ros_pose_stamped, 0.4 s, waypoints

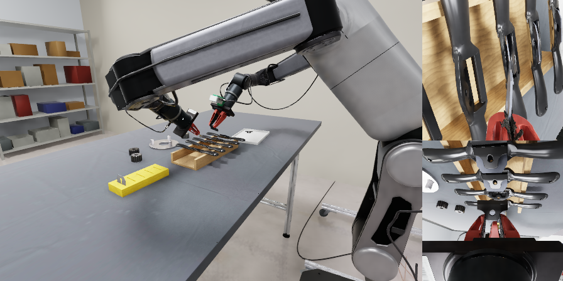R 382 -59 128, 25 66 -71, -96 24 -11, 22. L 400 40 111, -12 -76 -63, -28 -59 76, 1. Camera -85 760 353, 48 -82 -30, -86 -51 0
right_pose: {position: {x: 0.3815, y: -0.0595, z: 0.1276}, orientation: {x: -0.585, y: 0.716, z: 0.191, w: 0.329}}
right_gripper: {position: 0.0215}
left_pose: {position: {x: 0.4003, y: 0.0399, z: 0.1111}, orientation: {x: 0.890, y: -0.156, z: 0.008, w: 0.428}}
left_gripper: {position: 0.0013}

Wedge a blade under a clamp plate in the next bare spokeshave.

right_pose: {position: {x: 0.3831, y: -0.0363, z: 0.1106}, orientation: {x: -0.584, y: 0.711, z: 0.204, w: 0.334}}
right_gripper: {position: 0.0057}
left_pose: {position: {x: 0.3964, y: 0.0327, z: 0.0888}, orientation: {x: 0.888, y: -0.154, z: 0.002, w: 0.433}}
left_gripper: {position: 0.0000}
